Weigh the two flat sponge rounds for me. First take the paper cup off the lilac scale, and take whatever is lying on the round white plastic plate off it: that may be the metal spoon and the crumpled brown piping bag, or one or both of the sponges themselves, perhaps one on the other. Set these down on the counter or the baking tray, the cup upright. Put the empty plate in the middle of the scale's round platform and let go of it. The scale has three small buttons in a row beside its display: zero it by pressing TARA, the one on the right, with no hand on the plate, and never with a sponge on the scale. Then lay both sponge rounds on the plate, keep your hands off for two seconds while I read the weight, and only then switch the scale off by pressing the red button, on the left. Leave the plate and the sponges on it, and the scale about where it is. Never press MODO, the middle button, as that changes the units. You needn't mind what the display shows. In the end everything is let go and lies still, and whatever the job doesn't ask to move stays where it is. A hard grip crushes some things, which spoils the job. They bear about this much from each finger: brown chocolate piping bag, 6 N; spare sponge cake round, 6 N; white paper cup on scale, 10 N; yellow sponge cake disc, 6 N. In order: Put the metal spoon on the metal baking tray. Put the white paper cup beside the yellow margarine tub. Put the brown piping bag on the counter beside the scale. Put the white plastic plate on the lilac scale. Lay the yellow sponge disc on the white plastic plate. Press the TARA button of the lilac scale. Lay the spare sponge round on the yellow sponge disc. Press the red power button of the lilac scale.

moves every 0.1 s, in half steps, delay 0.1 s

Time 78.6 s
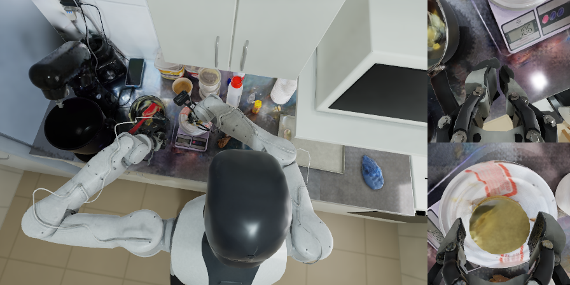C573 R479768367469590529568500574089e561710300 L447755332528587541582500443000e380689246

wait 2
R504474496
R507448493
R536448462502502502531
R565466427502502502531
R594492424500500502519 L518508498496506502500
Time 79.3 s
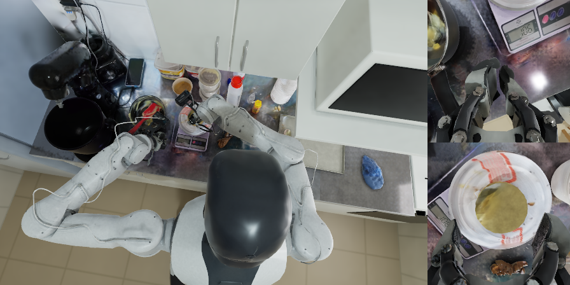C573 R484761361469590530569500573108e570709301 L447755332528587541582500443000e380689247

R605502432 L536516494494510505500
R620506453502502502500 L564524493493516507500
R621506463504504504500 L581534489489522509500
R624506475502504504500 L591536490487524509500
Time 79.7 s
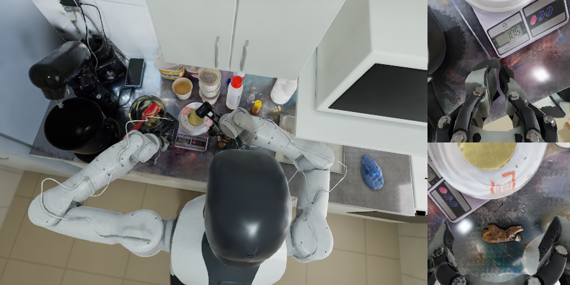C573 R506761349468589531569500573119e596712296 L457759330528590535577501436000e382692256

R623506481502504502500 L588534491487522509500
R595504490 L566526495491518507500
R567504491500502502500 L546518497495512507500
R532500495 L520508500498506504500e516518522
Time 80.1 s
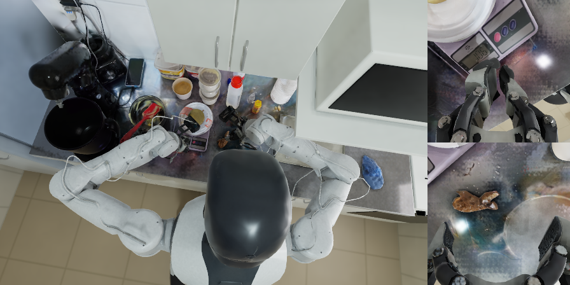C573 R528763345467589533570500571119e615713286 L472765328527593523567500426000e389697272

R512498501 L506502501e505514506
R498496500
hold
hold
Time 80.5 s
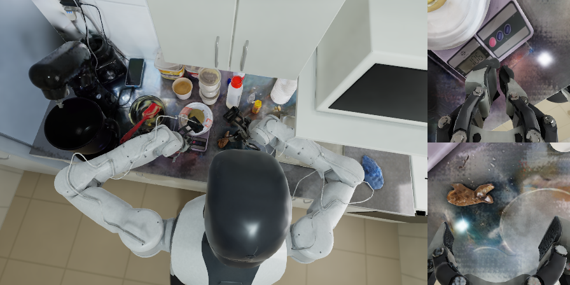C573 R531763345467588533571500571119e618713283 L474766328526594523565500424000e391699275

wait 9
L509516513
L519530526
L523540526
L521540524
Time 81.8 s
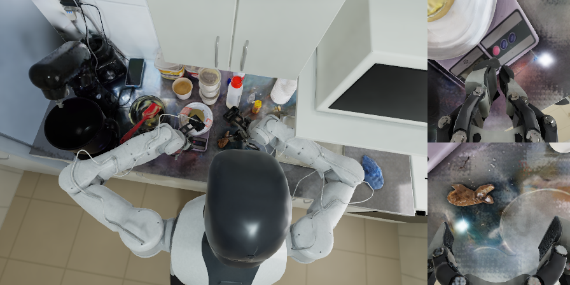C573 R531763345467588533571500571119e618713283 L476769332526594523566501424000e393701277

L514538515
L507534505
L502520500
L502506498
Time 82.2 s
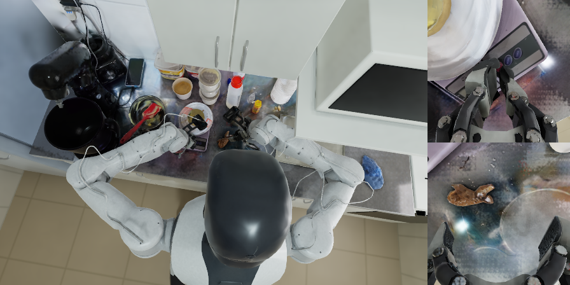C573 R531763345467588533571500571119e618713283 L478776335526594523566500425000e395703280

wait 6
L502502500
hold
L500504500
L500504500
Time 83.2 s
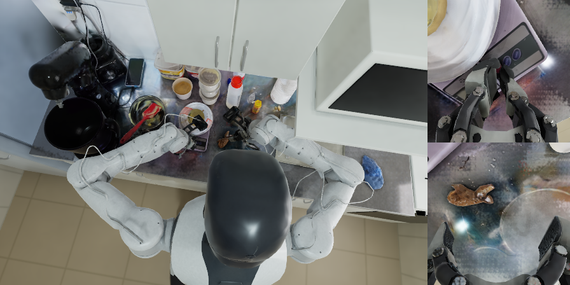C573 R531763345467588533571500571119e618713283 L478777335526594523565500424000e396704281

L500504500
L500506500
L498506500
L498504500
L498504500
L498504500
L498506500
L498506500
L500500500
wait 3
L498478500
L494454499
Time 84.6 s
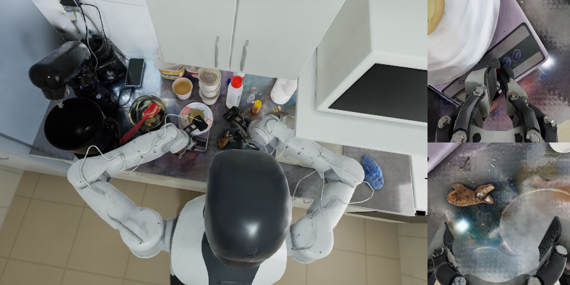C573 R531763345467588533571500571119e618713283 L478777335526594522565500424000e395703280

L463434494
L432428487
L414434487506492497540
L414442487509486493540
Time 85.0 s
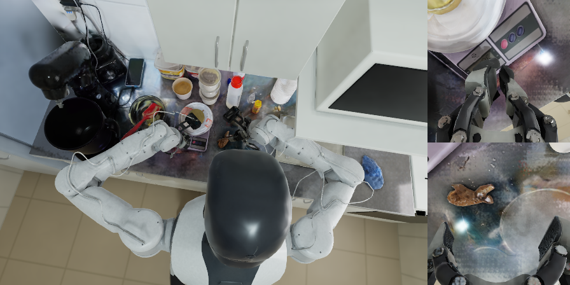C573 R531763345467588533571500571119e618713283 L470765332526594523566500425004e389698272

L424454484513476489540
L434460487517466486540
L452472487513472489540
L465480490509480493540
